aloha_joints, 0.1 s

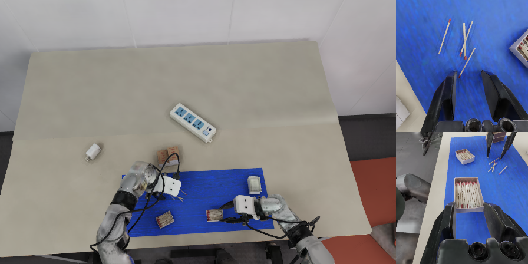R joints -42 -56 57 16 44 -13 61, 252 -66 51, -6 88 -47, 100 6 -1, 32. L joints -70 41 -73 47 -13 -8 -74, 323 117 15, -11 -31 -94, -94 33 0, 30. Camera 60 19 1020, 44 -1 -90, 0 -100 1
[-1.221, 0.722, -1.269, 0.813, -0.219, -0.139, -1.289, 0.36, -0.729, -0.976, 0.996, 0.272, 0.776, -0.229, 1.067, 0.39]

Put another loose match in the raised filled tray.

[-1.213, 0.724, -1.276, 0.804, -0.208, -0.140, -1.283, 0.30, -0.729, -0.976, 0.996, 0.272, 0.776, -0.229, 1.067, 0.38]
